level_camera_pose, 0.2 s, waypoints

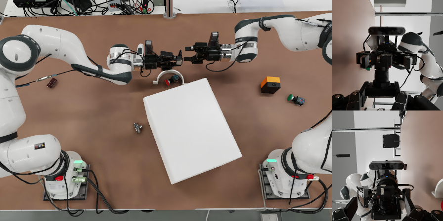R 80 848 617, -100 -1 -2, -1 100 0, 81. L 52 855 580, 100 0 2, 0 -100 0, 48. Camera 1040, -2 94 35, 100 2 0
R520712404400499498499600500081 L513714395600500502500400500048

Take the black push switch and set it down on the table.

R517713405400500498500600500082 L513714395600500502500400500008
